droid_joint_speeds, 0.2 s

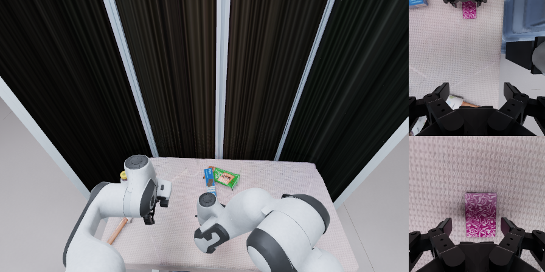R joints 33 16 6 -145 -6 162 90, 356 45 41, 2 1 -100, -100 0 -2, 76. L joints 1 -41 0 -154 1 113 46, 325 257 309, -1 2 -100, -100 2 1, 85. Camera -64 29 1151, 70 3 -72, 3 -100 -2

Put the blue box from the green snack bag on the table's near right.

[0.02, -0.19, -0.12, 0.21, 0.10, -0.39, 0.27, 0.10, 0.00, 0.00, 0.00, 0.00, 0.00, 0.00, 0.00, 0.00]
